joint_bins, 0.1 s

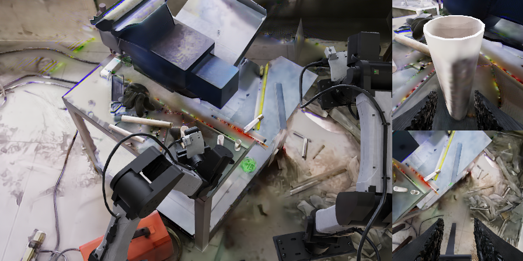R joints -14 77 99 -85 -6 -12, 272 -328 303, 46 0 -89, -2 -100 -1, 38. L joints -55 120 54 21 -61 -39, 360 20 32, 91 21 -36, 21 -98 -3, 45. Camera -249 88 1106, 51 -9 -85, -17 -98 0

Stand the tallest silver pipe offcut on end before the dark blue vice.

128 128 128 128 128 128 104 126 121 124 128 128 128 125
